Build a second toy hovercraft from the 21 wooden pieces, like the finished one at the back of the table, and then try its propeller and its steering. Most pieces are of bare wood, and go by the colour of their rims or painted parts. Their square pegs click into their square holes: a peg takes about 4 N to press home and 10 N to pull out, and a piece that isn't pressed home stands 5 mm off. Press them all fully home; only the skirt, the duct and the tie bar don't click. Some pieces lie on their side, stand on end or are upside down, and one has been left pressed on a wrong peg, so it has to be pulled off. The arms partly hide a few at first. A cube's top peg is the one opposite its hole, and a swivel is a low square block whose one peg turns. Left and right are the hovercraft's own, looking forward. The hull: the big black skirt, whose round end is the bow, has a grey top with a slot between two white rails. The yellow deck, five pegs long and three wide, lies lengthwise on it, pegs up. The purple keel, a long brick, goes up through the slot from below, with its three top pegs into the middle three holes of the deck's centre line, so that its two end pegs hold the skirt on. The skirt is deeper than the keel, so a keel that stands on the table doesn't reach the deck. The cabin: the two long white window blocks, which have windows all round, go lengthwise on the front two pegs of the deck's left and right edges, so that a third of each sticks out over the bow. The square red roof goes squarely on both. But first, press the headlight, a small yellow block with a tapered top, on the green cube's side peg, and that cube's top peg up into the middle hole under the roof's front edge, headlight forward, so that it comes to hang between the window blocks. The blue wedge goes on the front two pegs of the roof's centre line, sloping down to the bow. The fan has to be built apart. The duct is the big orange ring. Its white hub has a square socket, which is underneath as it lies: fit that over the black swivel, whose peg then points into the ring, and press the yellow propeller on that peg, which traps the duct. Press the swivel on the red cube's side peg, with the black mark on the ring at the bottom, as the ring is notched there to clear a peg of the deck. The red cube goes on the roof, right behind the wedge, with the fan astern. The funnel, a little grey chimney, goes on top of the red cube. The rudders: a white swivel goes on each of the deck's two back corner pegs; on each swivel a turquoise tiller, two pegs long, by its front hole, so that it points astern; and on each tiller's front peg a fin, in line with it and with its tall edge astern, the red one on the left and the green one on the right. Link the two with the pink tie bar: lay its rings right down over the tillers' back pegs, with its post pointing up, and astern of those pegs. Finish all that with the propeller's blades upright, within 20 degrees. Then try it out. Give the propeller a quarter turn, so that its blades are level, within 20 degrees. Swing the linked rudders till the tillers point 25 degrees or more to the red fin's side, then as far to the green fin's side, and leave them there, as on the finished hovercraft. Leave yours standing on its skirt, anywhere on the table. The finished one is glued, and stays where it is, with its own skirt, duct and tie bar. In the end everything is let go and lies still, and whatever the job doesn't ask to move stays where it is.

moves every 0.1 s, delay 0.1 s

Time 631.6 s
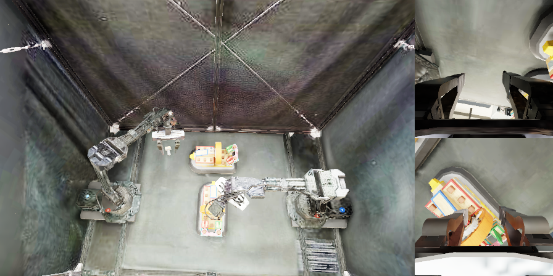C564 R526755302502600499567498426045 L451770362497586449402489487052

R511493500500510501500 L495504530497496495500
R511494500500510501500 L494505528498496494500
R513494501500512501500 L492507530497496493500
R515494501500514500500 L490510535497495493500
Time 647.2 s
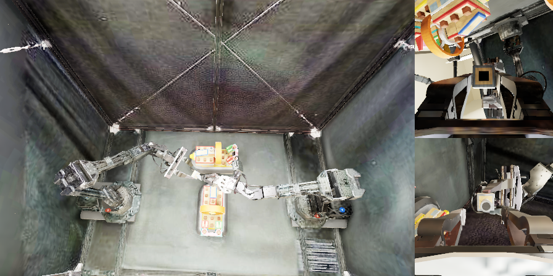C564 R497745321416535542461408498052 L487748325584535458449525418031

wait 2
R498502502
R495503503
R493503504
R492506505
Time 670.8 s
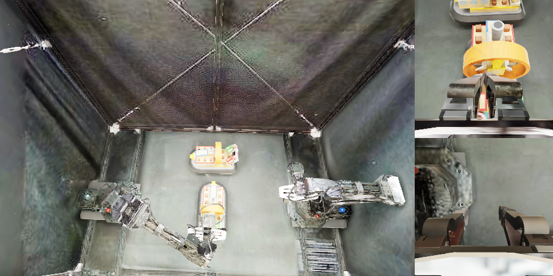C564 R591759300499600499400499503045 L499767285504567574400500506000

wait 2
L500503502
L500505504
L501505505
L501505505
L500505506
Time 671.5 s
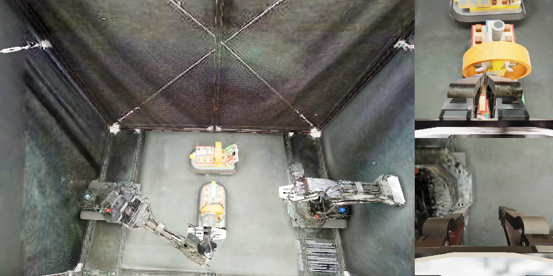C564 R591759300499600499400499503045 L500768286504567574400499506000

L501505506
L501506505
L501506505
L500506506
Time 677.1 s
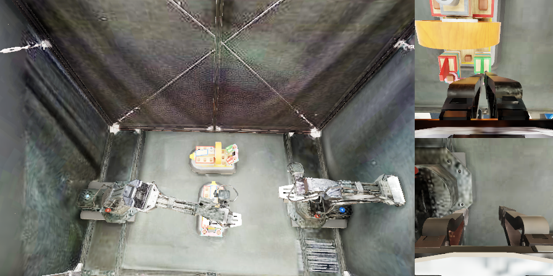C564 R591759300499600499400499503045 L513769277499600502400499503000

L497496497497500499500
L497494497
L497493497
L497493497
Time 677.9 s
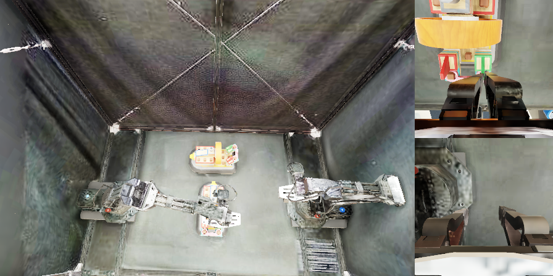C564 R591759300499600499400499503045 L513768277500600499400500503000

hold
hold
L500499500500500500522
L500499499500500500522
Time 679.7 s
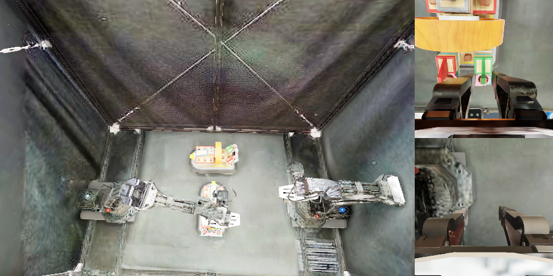C564 R591759300499600499400499503045 L512772277500600499400500503021

L500509499
L500508500
L500509500
L499510499
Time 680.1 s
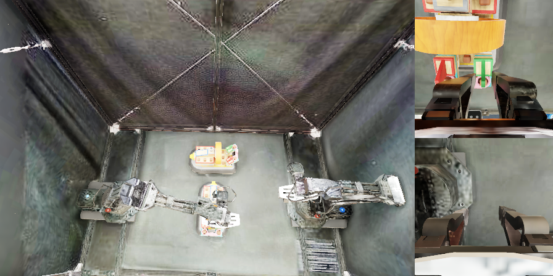C564 R591759300499600499400499503045 L512774277501600499400501503021

L499510499
L500508500
L500505500
L499504500
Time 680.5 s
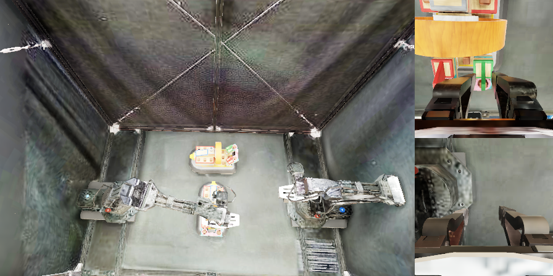C564 R591759300499600499400499503045 L513775277501600499400501503021

L499505499
L499504500
L500503499
L500503499
L500503499
hold
L500503500
L500503499
L500503500
hold
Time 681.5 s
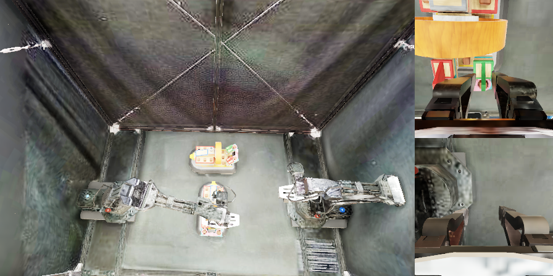C564 R591759300499600499400499503045 L512776277501600499400501503021

hold
hold
hold
hold
L500500500500500500479
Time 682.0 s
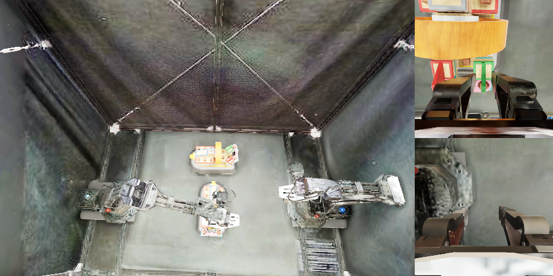C564 R591759300499600499400499503045 L512776277500600499400500503021

L499499500500501500479
L500499500500501500490
hold
hold
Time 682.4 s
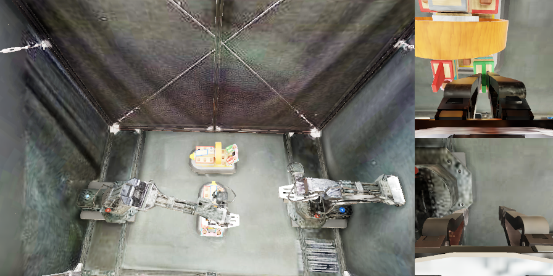C564 R591759300499600499400499503045 L512776277500600499400500503005

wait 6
L501499500500513499496
L500499500500527500496
L500499500500535500496
L501499500500537500496
L501499500500537500496
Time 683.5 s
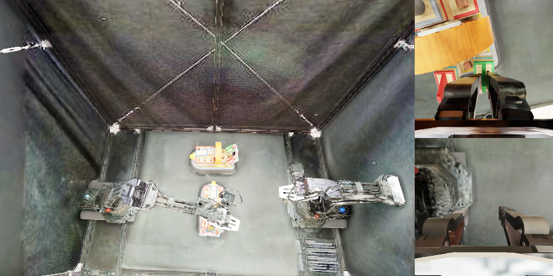C564 R591759300499600499400499503045 L512776277500600499409500542005

L501499500500537499496
L500500500500523500496
L500499500500509500496
hold
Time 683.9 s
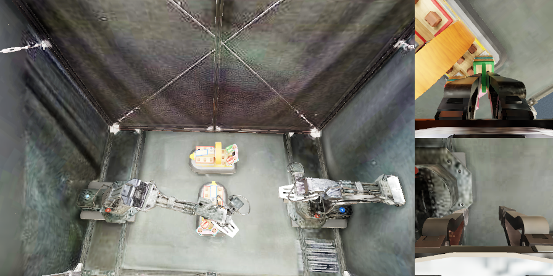C564 R591759300499600499400499503045 L512776277500600499427501569005

hold
hold
L500500500500486500496
L501499500500473499496
L501499500500465499496
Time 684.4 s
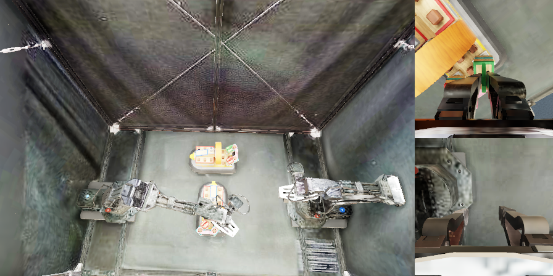C564 R591759300499600499400499503045 L512776277500600499418500557005

L500500500500464500496
L499500500500463500496
L499500500500463500496
L499500500500463500496
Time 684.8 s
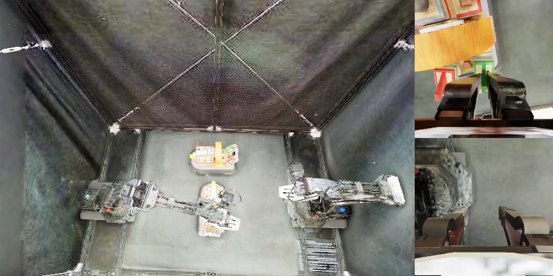C564 R591759300499600499400499503045 L512776277500600500401500514005

L499500500500464500496
L499500500499464499496
L499500500499463499496
L499500500499463499496
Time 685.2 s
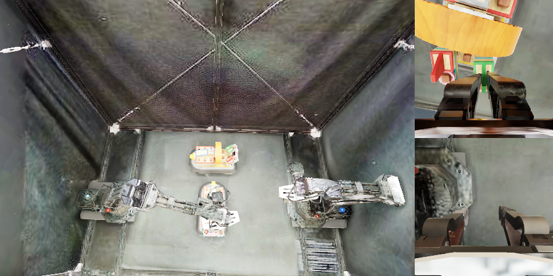C564 R591759300499600499400499503045 L513776276500600500405500469005

L500499500500463499496
L500499500500476500496
L499499500500490500496
hold
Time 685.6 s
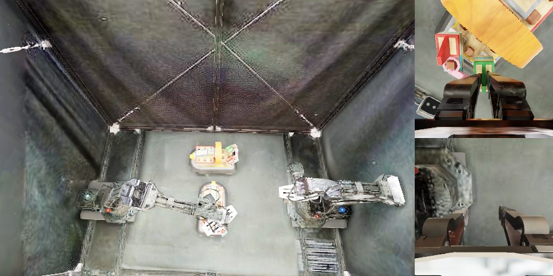C564 R591759300499600499400499503045 L513776277500600500419500441005

hold
hold
hold
hold
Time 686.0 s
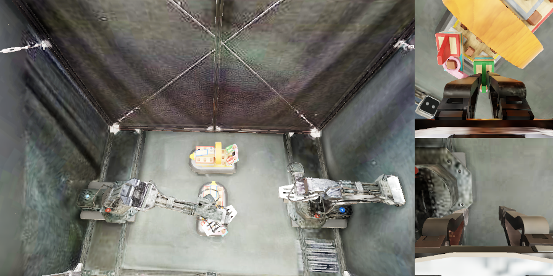C564 R591759300499600499400499503045 L513776277500600500419500441005

hold
hold
hold
L500499500500500499514
L500499500500500500510
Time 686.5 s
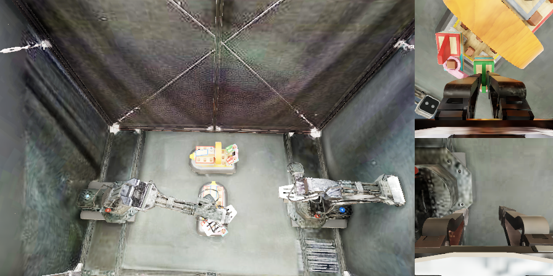C564 R591759300499600499400499503045 L513777277500600500420500440007

L500499500500500500507
hold
hold
hold
L501498500
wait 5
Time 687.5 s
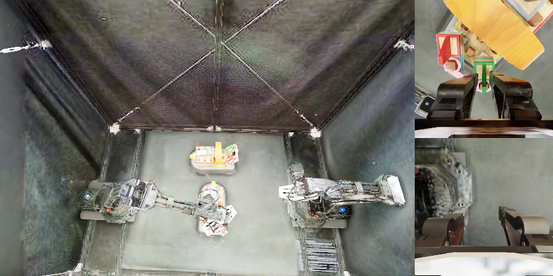C564 R591759300499600499400499503045 L513776277500600500420500440015

hold
L499481501
L497463502
L482454511500505500500
L468451520499509499500
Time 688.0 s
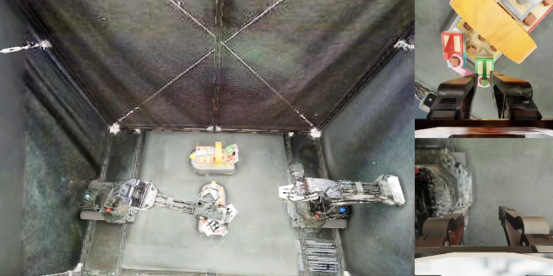C564 R591759300499600499400499503045 L511768277499600500419500442015

L463460523499510499500
L463472525500508500500
L465481524500507501500
L475490517501505501500
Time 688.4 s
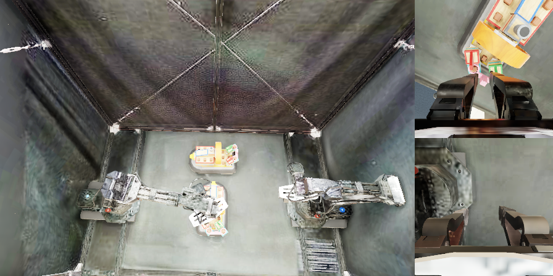C564 R591759300499600499400499503045 L499755283502600499412501452015

L474492517501505501500
L470492518501506501500
L464489520500507501500
L475494516500504501500
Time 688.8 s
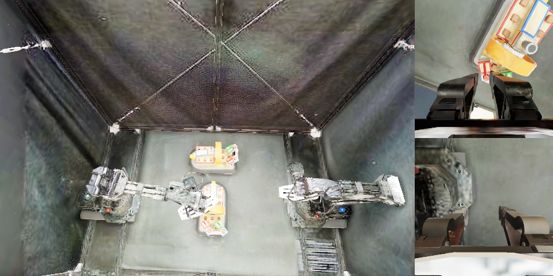C564 R591759300499600499400499503045 L489750287502600499409502459015

L473498516500504502500
L468499516501506502500
L461497519501507502500
L472499514500505502500
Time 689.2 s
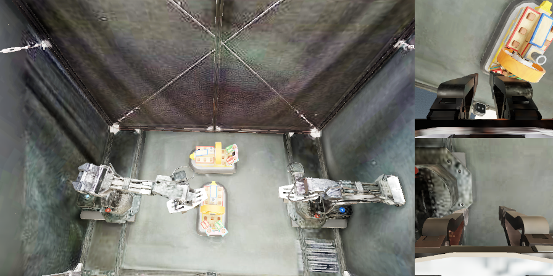C564 R591759300499600499400499503045 L478747291502600499406502466015

L472503514501505502500
L467505514501506502500
L461504517501507502500
L473506513500505502500
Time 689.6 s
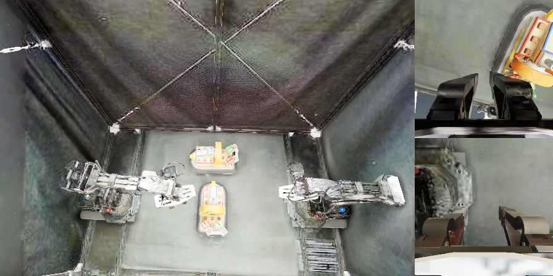C564 R591759300499600499400499503045 L467745295503600499404503473015

L472509512501505503500
L467511512501506503500
L461511514501507503500
L473511511501505503500
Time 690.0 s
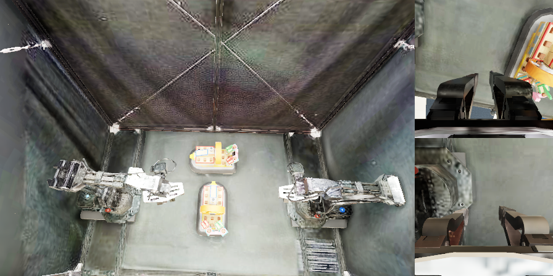C564 R591759300499600499400499503045 L456745298504600499402503480015

L472514511501505503500
L467517511501506504500
L461518512501507503500
L473515509501505503500
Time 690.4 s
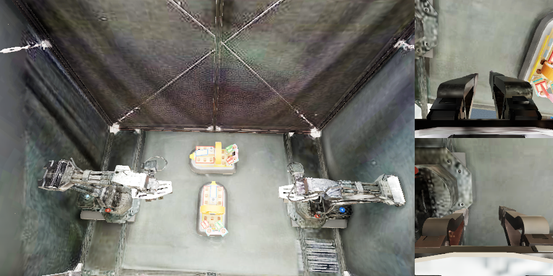C564 R591759300499600499400499503045 L445747301504600499401504488015

L474518509501505504500
L471521509501506504500
L468522509501506504500
L473519508501505504500
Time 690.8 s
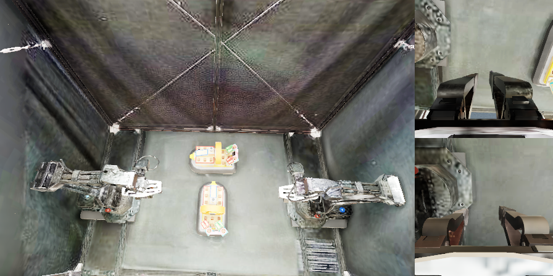C564 R591759300499600499400499503045 L434751302504600499400504495015

L478519507501504505500
L483518506501503505500
L485517505501503505500
L488516504501502504500
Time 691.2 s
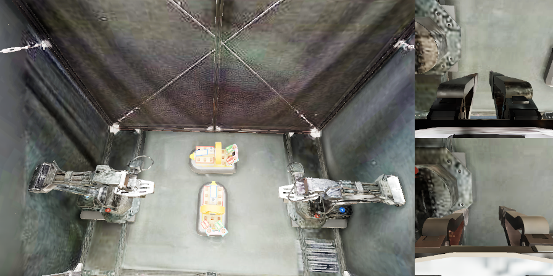C564 R591759300499600499400499503045 L428754304505600499400505500015

L490514503500502504500
L492513503501502505500
L492513503500502505500
L492513503501502505500
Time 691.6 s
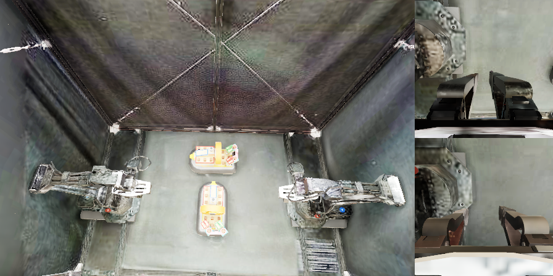C564 R591759300499600499400499503045 L425756304505600499400505502015

L492513503501501505500
L495511502501501505500
L497509502500501505500
L499508502500501504500
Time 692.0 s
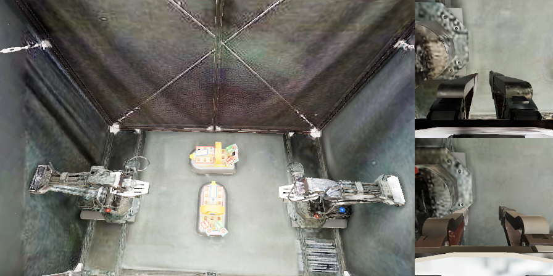C564 R591759300499600499400499503045 L423757304505600499400505503015

L499509502501500505500
L499509501501500505500
L499509501501500505500
L499507501501500504500
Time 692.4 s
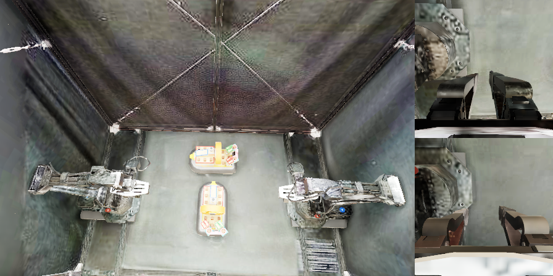C564 R591759300499600499400499503045 L423758305503600499400503503015

L500504500
hold
hold
hold
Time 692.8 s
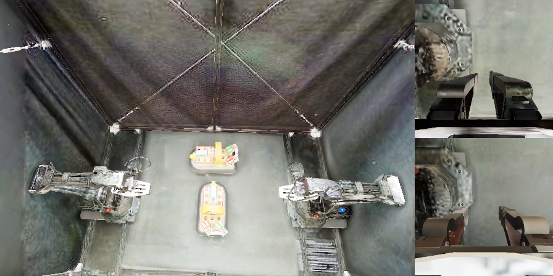C564 R591759300499600499400499503045 L423759305500600500400500503015

hold
hold
hold
hold
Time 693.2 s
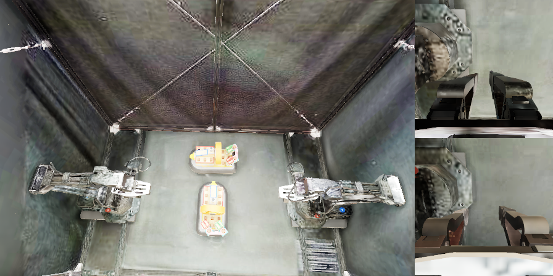C564 R591759300499600499400499503045 L423759305500600500400500503015

hold
hold
hold
hold
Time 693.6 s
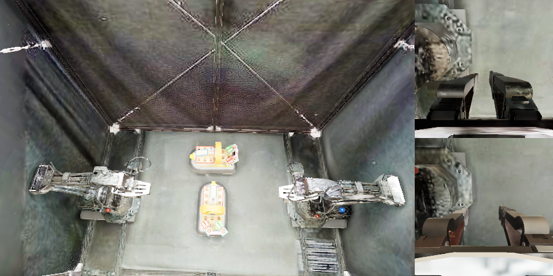C564 R591759300499600499400499503045 L423759305501600500400501503015

hold
hold
hold
hold
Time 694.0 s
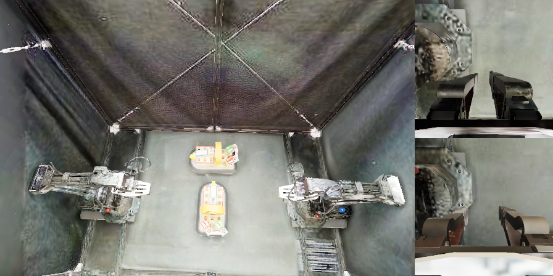C564 R591759300499600499400499503045 L423759305501600500400501503015

done
